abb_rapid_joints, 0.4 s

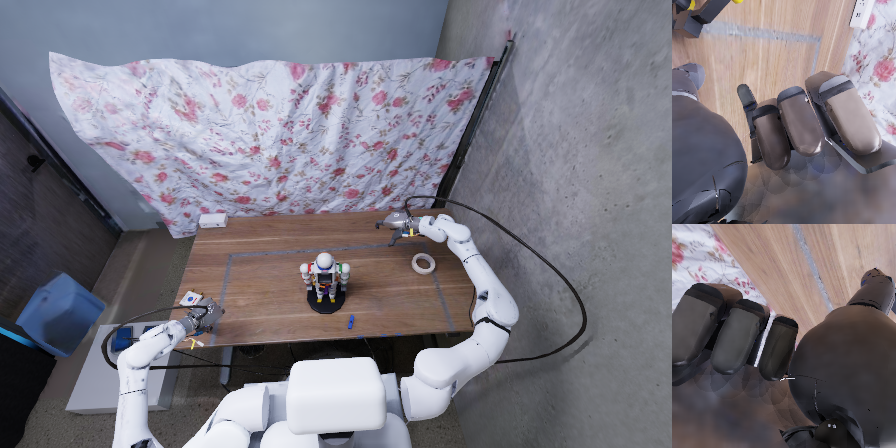R joints 11 -67 -64 -80 -17 36 28, 659 -259 278, 16 8 -98, -91 -38 -18, 84, tips -56 -108 237, -59 -207 243, -20 -140 138, -1 -142 133, 16 -149 128. L joints 96 49 -52 -113 75 -62 -5, 370 470 152, 31 46 -83, 89 -46 7, 33, tips -86 141 213, -86 189 218, -43 152 124, -25 150 119, -8 162 111. Camera -118 13 1284, 65 -4 -76, -6 -100 1
T_ROB_R: MoveAbsJ [11.3,-67.1,-63.8,-80.1,-17.3,36.0,27.6], vmax, fine, tool0;
T_ROB_R: g_MoveTo 83.9;
T_ROB_R: Set_thumb [-56.2,-108.2,237.4];
T_ROB_R: Set_index [-59.3,-207.2,242.9];
T_ROB_R: Set_middle [-19.6,-140.0,138.0];
T_ROB_R: Set_ring [-0.9,-141.8,133.2];
T_ROB_R: Set_little [16.1,-149.3,128.0];
T_ROB_L: MoveAbsJ [95.7,49.4,-52.3,-113.4,74.8,-62.2,-4.5], vmax, fine, tool0;
T_ROB_L: g_MoveTo 33.5;
T_ROB_L: Set_thumb [-85.7,140.8,213.0];
T_ROB_L: Set_index [-86.2,188.8,218.3];
T_ROB_L: Set_middle [-42.9,152.4,124.0];
T_ROB_L: Set_ring [-25.0,150.1,118.6];
T_ROB_L: Set_little [-8.5,161.7,111.4];

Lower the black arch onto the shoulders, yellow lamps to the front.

T_ROB_R: MoveAbsJ [11.0,-66.7,-63.9,-79.0,-17.0,35.9,27.6], vmax, fine, tool0;
T_ROB_R: g_MoveTo 85.9;
T_ROB_R: Set_thumb [-56.0,-108.8,237.5];
T_ROB_R: Set_index [-58.9,-206.5,243.0];
T_ROB_L: MoveAbsJ [97.5,53.0,-50.0,-109.6,80.5,-60.9,1.8], vmax, fine, tool0;
T_ROB_L: g_MoveTo 32.8;
T_ROB_L: Set_middle [-42.8,152.4,124.1];
